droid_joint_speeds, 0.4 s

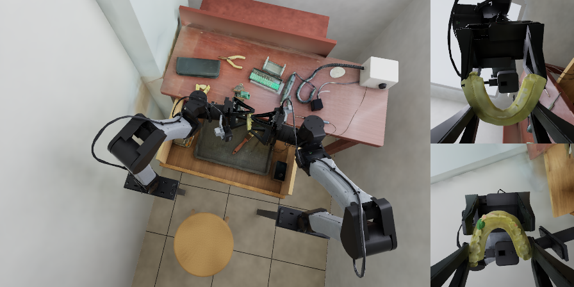R joints 26 84 38 33 -55 96, 272 -22 226, 13 98 -12, -30 -8 -95, 65. L joints -27 100 41 61 57 73, 299 -2 218, 11 -99 2, -26 -4 -96, 57. Camera -6 45 962, 24 6 -97, 23 -97 0

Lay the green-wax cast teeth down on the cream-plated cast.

[0.00, 0.00, 0.00, 0.00, 0.00, 0.00, 0.00, 0.00, 0.00, -0.01, 0.01, -0.02, 0.00, 0.53]
